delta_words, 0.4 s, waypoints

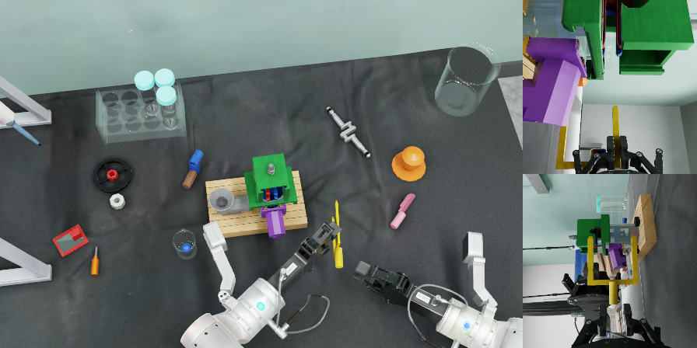R 164 997 314, -87 2 49, 2 100 -1, 20. L 111 965 371, 70 0 71, -1 -100 2, 7. Camera 1083, 0 90 44, 100 0 0

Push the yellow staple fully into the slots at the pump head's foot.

R left 31 down 1 away 18 tipaway 0 open 1 L right 1 tipaway 0 close 7
